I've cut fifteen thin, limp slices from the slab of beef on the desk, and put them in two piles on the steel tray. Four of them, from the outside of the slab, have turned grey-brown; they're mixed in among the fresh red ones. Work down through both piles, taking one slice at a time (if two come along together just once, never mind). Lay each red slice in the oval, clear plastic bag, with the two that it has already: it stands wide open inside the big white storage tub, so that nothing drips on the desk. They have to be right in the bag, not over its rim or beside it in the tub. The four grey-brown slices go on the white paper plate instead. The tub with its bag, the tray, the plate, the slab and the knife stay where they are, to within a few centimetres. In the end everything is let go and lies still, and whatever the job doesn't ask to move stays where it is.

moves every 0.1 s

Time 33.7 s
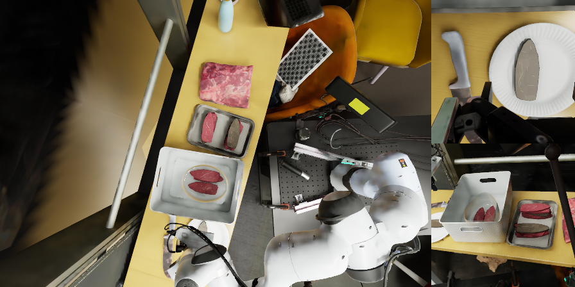C588 R477749157498600502598502482089e586648197

R519470584
R519483586498499498500
R518491586
R516496585
R513498584
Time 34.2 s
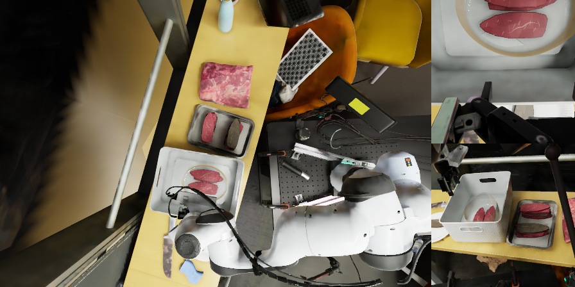C588 R481743191501600502599499483089e592637210

R512498584
R510498584498499501500
R509497584
R507497584498499502500
R506497584498499503500
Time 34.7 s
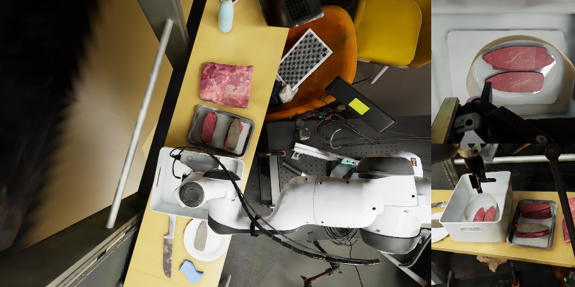C588 R485743224502600502599498484089e596633220

R505498584498499503500
R505503583498499503500
R504507583498499502500
R502520579498499502500
R499532577498500502500
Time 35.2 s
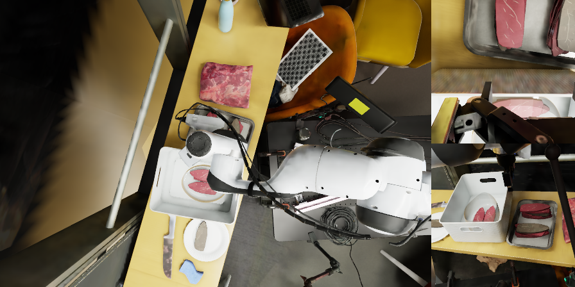C588 R490745257502600501599498486089e597634230

R494553565498500503500
R490568556498500503500
R487574538
R485574526
R483563515
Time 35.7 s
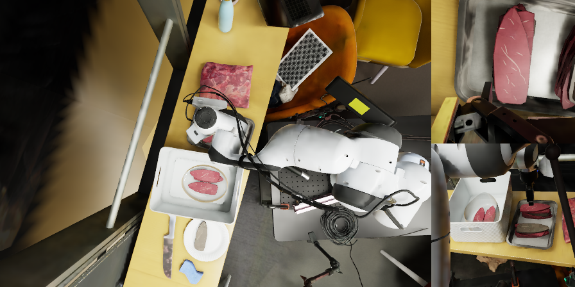C588 R493768274502600500599498486089e591644239

R482553509
R483538506
R484528506
R485519506
R486513506
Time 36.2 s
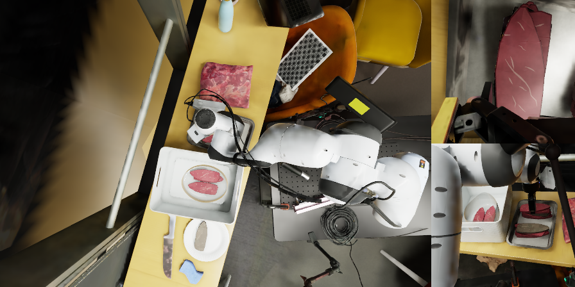C588 R492781275502600500599498486089e586651241

R487508505
R487505505
R488504505
R488504505
R489504505
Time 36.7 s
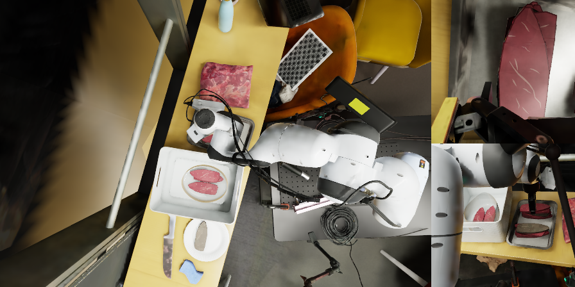C588 R491781275501600500599499486089e585652241

R490504504
R493504503
R496502502
hold
hold
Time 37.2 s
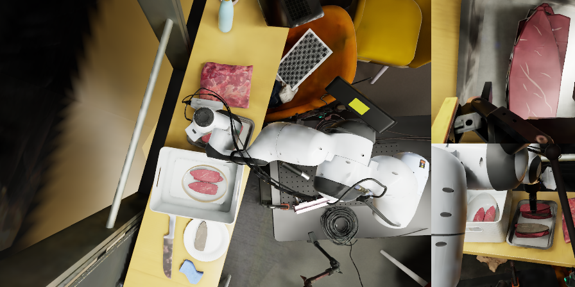C588 R488783276499600499599501486089e584655242

R501498500
R502498500
R502499500
R502499499
R502499499
R502499499
R502499499
R502499499
R502499498500499499460
R502499497500499499460
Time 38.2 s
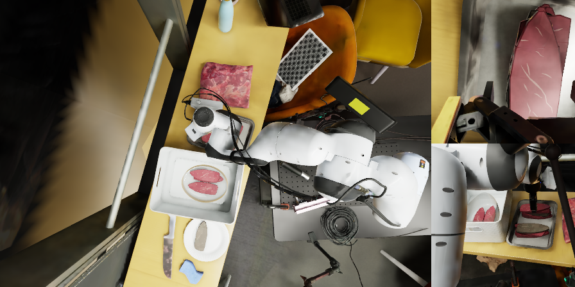C588 R488783276499600499599501486086e584655242

R502499497500500499460
R502499498500500499460
R503499498500500499471
R502499498501500500479
R502499498501500500479
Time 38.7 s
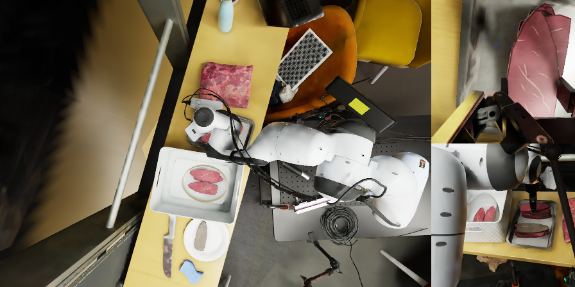C588 R488783276499600499599501486056e584654242

R502499498501500500479
R502492498
R502485499
R502468499500508500490
R503452500500516499490
R505431499500530499490
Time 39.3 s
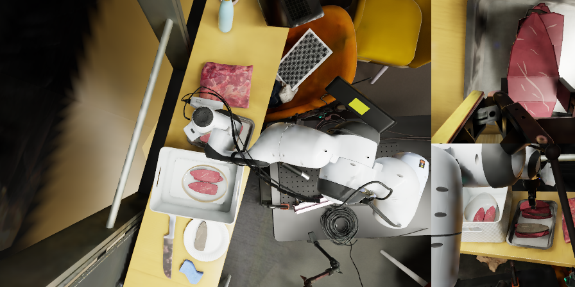C588 R487776276499600500598501479056e586651240

R505415497500539499490
R506407488500547499490
R506405481500552499490
R506428466499553499490
R505451454499552499490
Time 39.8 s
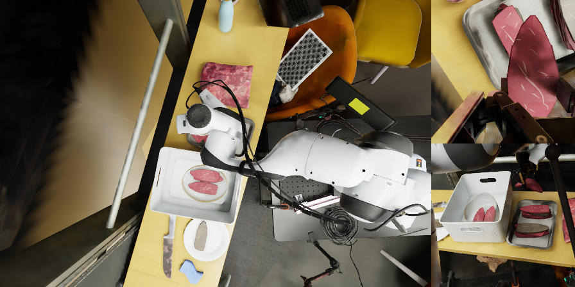C588 R486744271499600500570501429056e594638232

R505478455499545499490
R505495462500538499490
R506502479500525499490
R505502493500515499490
R503500502500509500490
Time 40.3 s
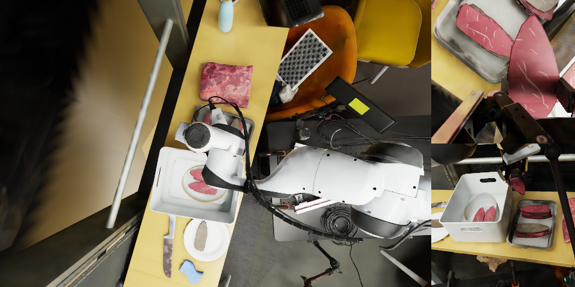C588 R487741259501600500541500409056e596634226

R502498505500506501490
R501497503501504501490
R500497501501503501490
R499497500
R499498500
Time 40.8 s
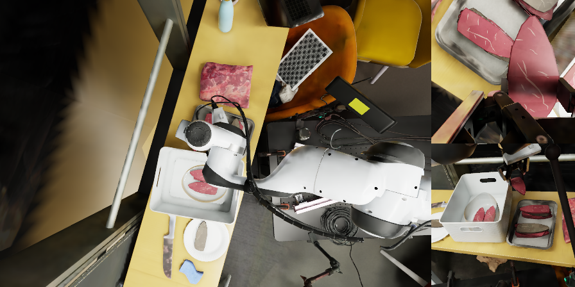C588 R488740260500600500538500407056e596634227

hold
hold
hold
hold
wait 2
R500500493500503500490
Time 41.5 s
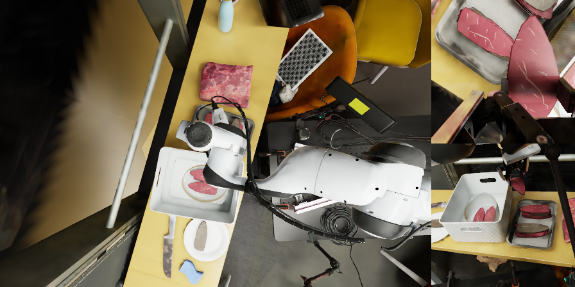C588 R487740260500600500537500407056e597633226

R499500485500506500490
R498501468500511500490
R497501453500515500490
R497504436498519499490
R497507426496522499490
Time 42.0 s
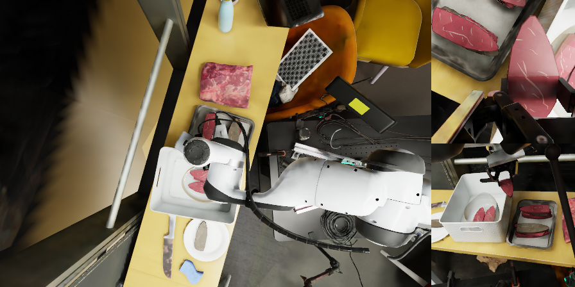C588 R486741245500600500521500402056e597633222

R497514421492523498490
R496521419488524499490
R496534425485524500490
R494545432485523500490
R494561445487519500490
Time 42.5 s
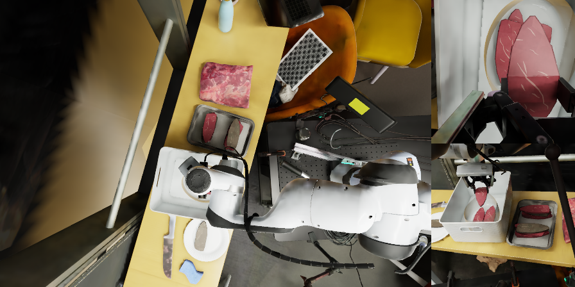C588 R485750216498599487493487401056e595634216

R493573454490516500490
R492575466493511500490
R492572474496507500490
R491561481497504500490
R490551485497502500490
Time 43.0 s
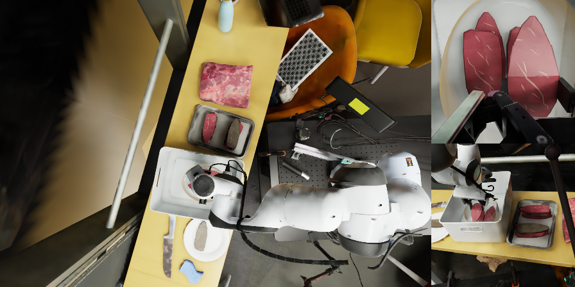C588 R486774205497598483483482403056e587643213

R489538488497502500490
R488529491497502500490
R487520492497501500490
R487515493497501500490
R488510493497501500490
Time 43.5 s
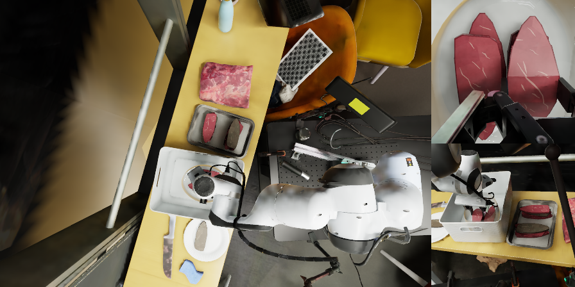C588 R486782204497598483483482403056e583648213

R489508494497501500490
R489507494497501500490
R490507494497501500490
R490507494497501500490
R490507495497501500490
R492507496
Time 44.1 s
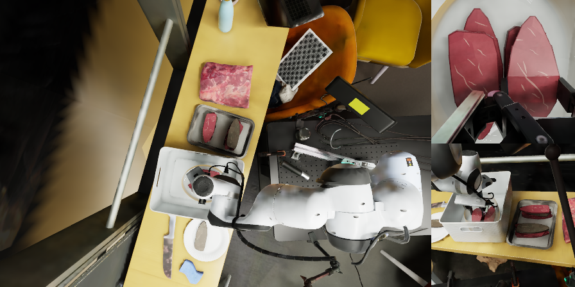C588 R484783203496598482482481403056e583649213

R494506498
R497503499
hold
R501498501
R502497501
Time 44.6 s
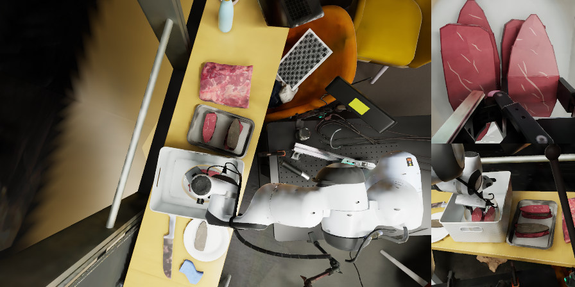C588 R482785203496598480481480404056e581651213

R503497501
R503498500
R503498499
R503498499
R503498499
R502498500
R502498500
R502498500
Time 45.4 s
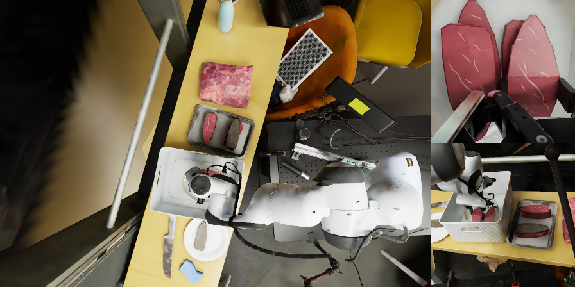C588 R482785202496598480482480404056e581651213

R502498500500500500514
R502498500500500500512
R503493502500500500512
R503488503
R504474506
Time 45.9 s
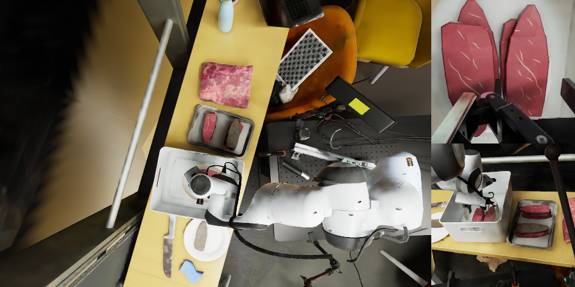C588 R482782202496598480482479404068e582649213

R506462510
R509443516501497500500
R512429522502493500500
R519424533504486499521
R526424541506480499521
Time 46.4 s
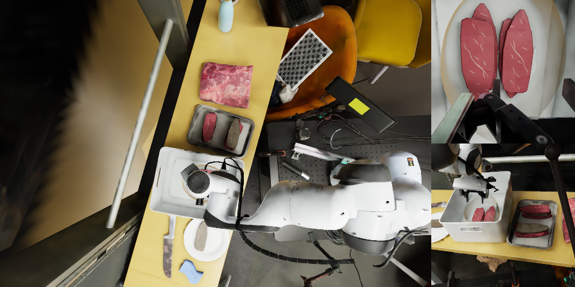C588 R483760207498598478490478403076e590639216

R534438555508475500518
R540451564509471500508
R544470573510468501500
R546483577511465501500
R546493579511463503500
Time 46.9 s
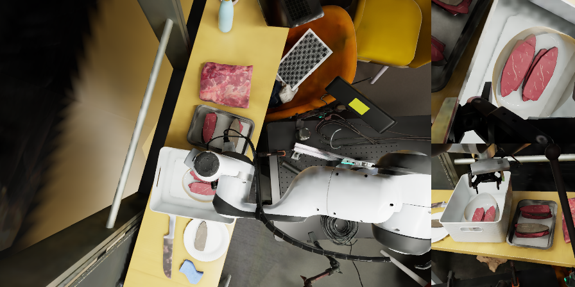C588 R496742230503599487528486405089e603628221

R546498579510461503500
R546505578509460504500
R544511577509460506500
R540528571508460507500
R536542564507461506500
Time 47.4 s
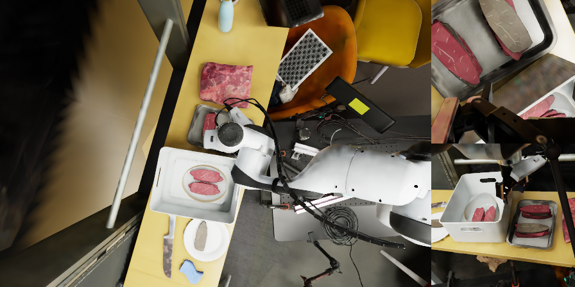C588 R513746257503600495570495429089e611623227

R528560549506462505500
R519572538505464504500
R507575524504467503500
R499575515503470502500
R492566509503475502500
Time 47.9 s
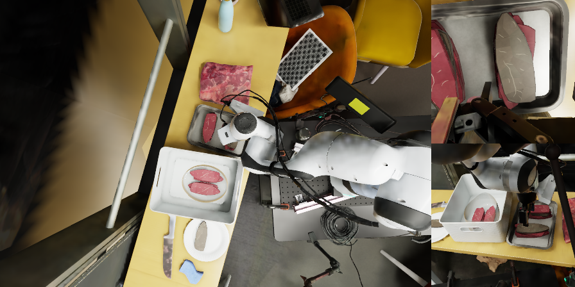C588 R523769267501600498593498464089e606627233

R489557507503480502500
R487543506503487502500
R486533507502492502500
R485523508502496502500
R485517508502497502500
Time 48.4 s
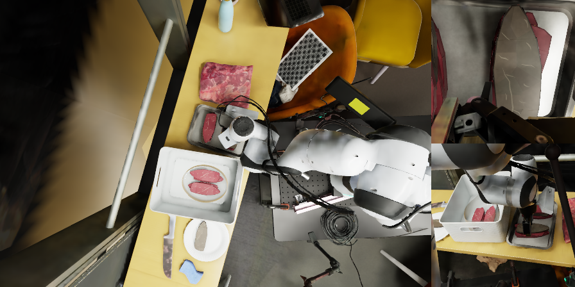C588 R523782267502600498597498476089e599634236

R486512509502498502500
R486509508502498502500
R487508508503499502500
R487507508503499502500
R488508508503499502500
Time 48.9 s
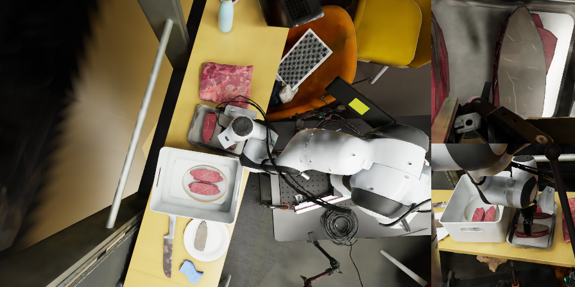C588 R522782267501600499597499478089e598635237

R489507506
R493506504
R495504502
R498501501
hold
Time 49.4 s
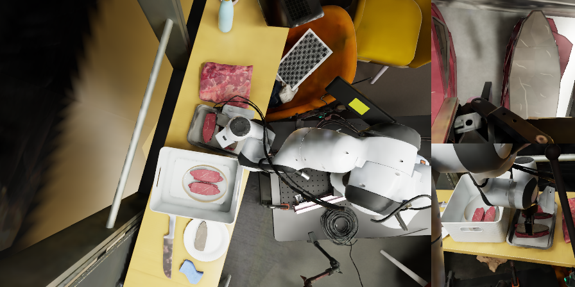C588 R519785269500600500598500478089e596637238

R501498499
R502498499
R502498499
R502498499
R502498499
R502498499
R502498499
R502498499
R503498498499498500460
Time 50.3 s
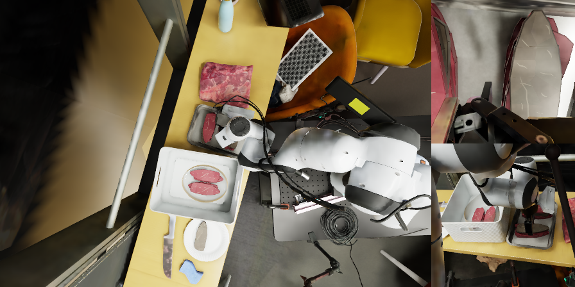C588 R519785269500600500597500477088e596637238

R503498498499497500460
R503498498500497500460
R504498499500497500461
R504498499500497500471
R503498500500497500479
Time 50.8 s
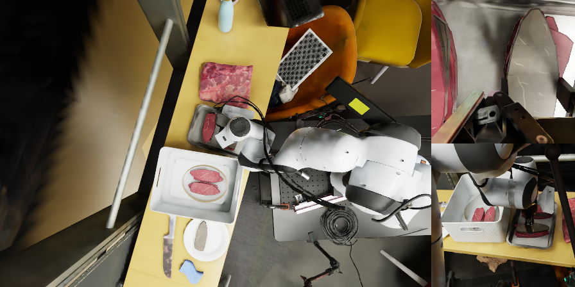C588 R519785269500600500598500478056e597637238

R503498500500498500479
R503498500500498500479
R502492500
R502487500
R501473500500501500490
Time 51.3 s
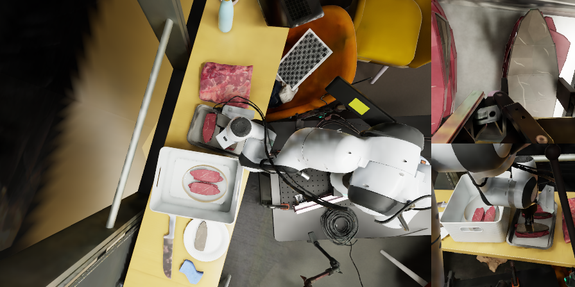C588 R520783269499600500598501480056e598635237

R501460500
R502442499499504499490
R503428498499506499490
R503419496499508499490
R504415494499509499490
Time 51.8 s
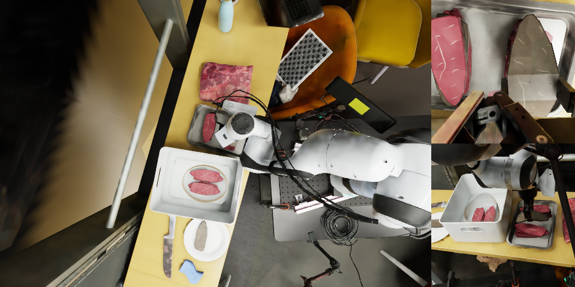C588 R519762270499600501598501478056e608627233

R503424490499509499490
R502434487499509499490
R499455483499509499490
R497472480499508499490
R496488483499506499490
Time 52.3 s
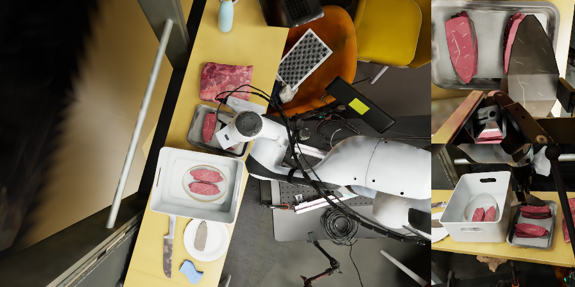C588 R519740266499600501596502471056e619619228

R496497488499505499490
R497501492499504499490
R498501495499503499490
R497501496499503499490
R497500496499503499490
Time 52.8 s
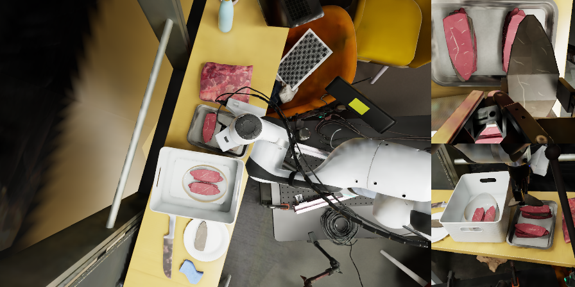C588 R519740265499600501595501470056e620619227

R497500496499503499490
R496500497
R496499499
R496499501
R496500502
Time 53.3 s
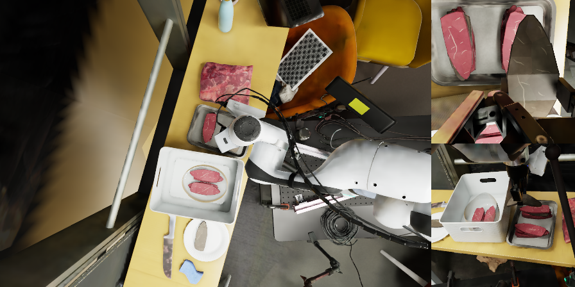C588 R519740263500600501595500468056e620619227

R497501502
R497502501
R498503500
R498502500
R499501500
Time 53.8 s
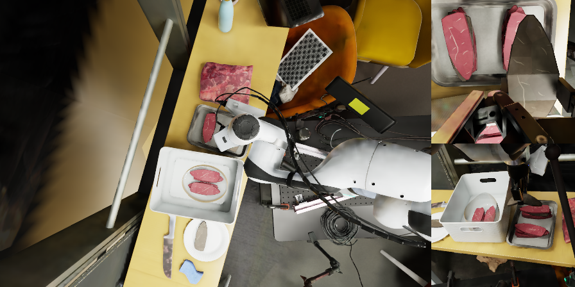C588 R519740264500600500594500467056e619619227

hold
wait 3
R499499491
R498498483
R494495465500498500490
R492493451
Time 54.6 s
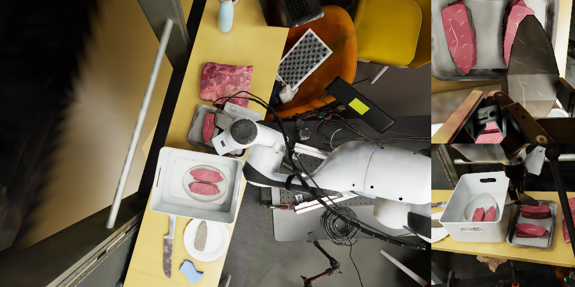C588 R517740259500600500595500469056e618619226

R489490433
R488487421500499500490
R488485416
R488484415501499501490
R489484417
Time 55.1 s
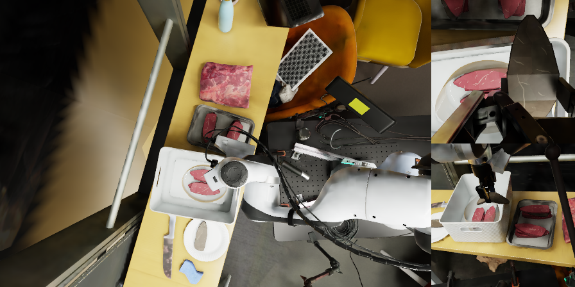C588 R510737228500600498596500472056e618619220

R489485420502499500490
R488486421
R486487422503499500490
R483491423503498500490
R481494423503498500490
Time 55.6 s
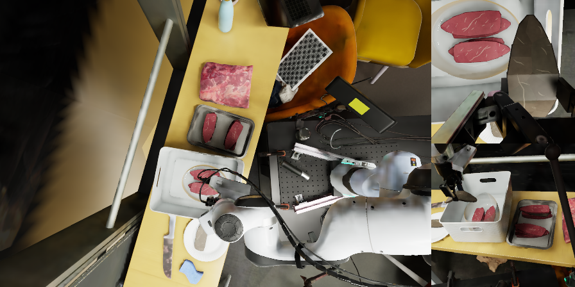C588 R506732195500600497597499475056e616620214

R479497423503498500490
R477498422503499500490
R476499421503499500490
R475500421503499501490
R474504420503499501490
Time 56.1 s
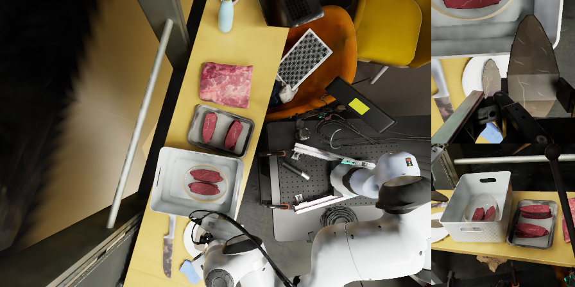C588 R500730164500600498598499479056e607626207

R473508420
R473524426502499501490
R474540432
R477562450
R480577466502500501490
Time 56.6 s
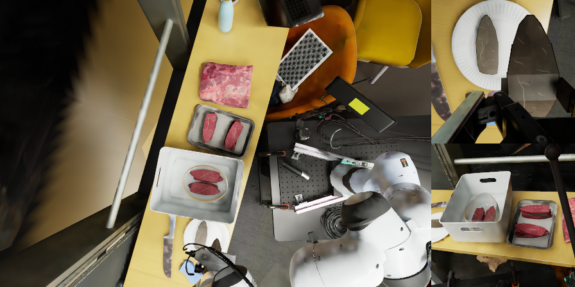C588 R496741137502600499598498482056e594638197

R482586483
R483589494
R486581503501501503490
R489571506501501503490
R490557507501501504490
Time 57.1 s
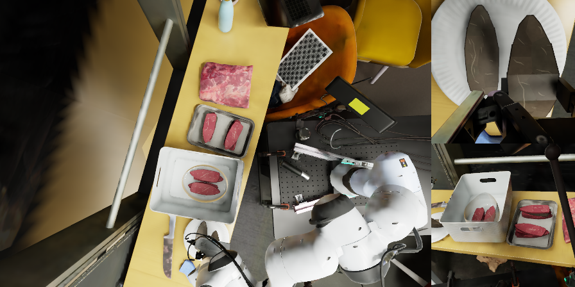C588 R494773136503600499598497483056e584653193

R491547506501501504490
R492537505501501504490
R493531504501501504490
R493524503501501504490
R493519503501501504490
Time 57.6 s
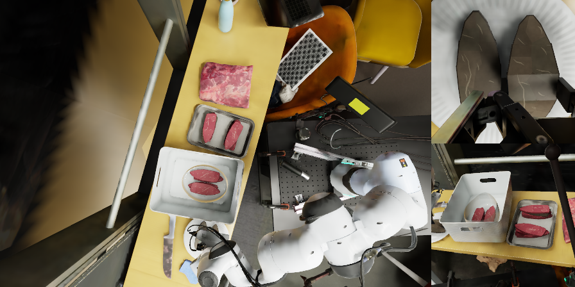C588 R494787138503600499598497483056e580660193

R493513502501501504490
R493509501501501504490
R494506500501500504490
R494504500501500504490
R494502499501500504490
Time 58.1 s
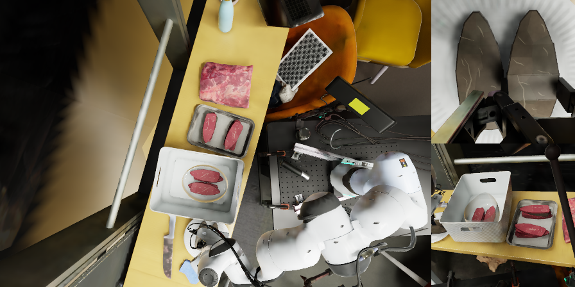C588 R494789139503600499598497483056e580661192

R494501499501501503490
R494501499501501503490
R494501499501501503490
R495502499501501503490
R497502500
hold
